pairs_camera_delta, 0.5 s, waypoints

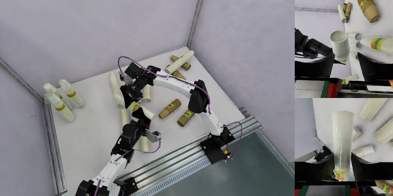R -101 35 956, -59 56 58, 56 -23 80, 50. L -31 90 910, 48 -58 66, -1 75 66, 80. Camera 1002, 0 -51 -86

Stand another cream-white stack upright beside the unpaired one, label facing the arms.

R: position x=+0 y=+0 z=+0 rotation rx=+0.0 ry=+0.0 rz=+0.0 grip=-18 | L: position x=+19 y=-22 z=+7 rotation rx=+1.9 ry=+1.5 rz=+0.2 grip=-32
